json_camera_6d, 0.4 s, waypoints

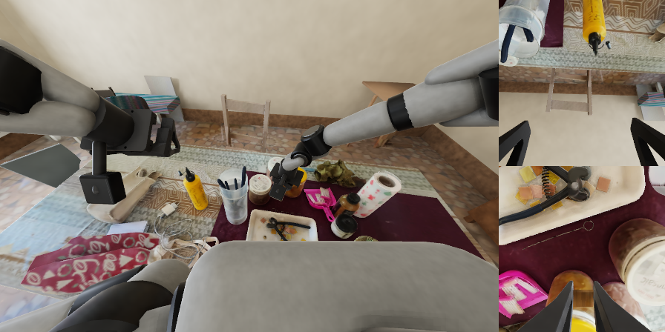R 126 86 596, -1 69 72, -88 -35 32, 17. L -194 -39 323, 5 19 98, -100 -3 6, 89. Base. Camera 649, 0 -69 -72
{"right": {"position": [0.126, 0.086, 0.596], "rotation": [-0.471, 0.633, -0.614, -0.882, -0.346, 0.319], "gripper": 0.017}, "left": {"position": [-0.194, -0.039, 0.323], "rotation": [-0.036, 0.982, -0.185, -0.998, -0.025, 0.059], "gripper": 0.089}, "base": [0.000, 0.000, 0.000]}

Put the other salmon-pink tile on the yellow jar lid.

{"right": {"position": [0.163, 0.044, 0.614], "rotation": [-0.295, 0.690, -0.661, -0.955, -0.214, 0.204], "gripper": 0.013}, "left": {"position": [-0.195, -0.039, 0.324], "rotation": [-0.039, 0.982, -0.186, -0.998, -0.029, 0.057], "gripper": 0.089}, "base": [0.000, 0.000, 0.000]}
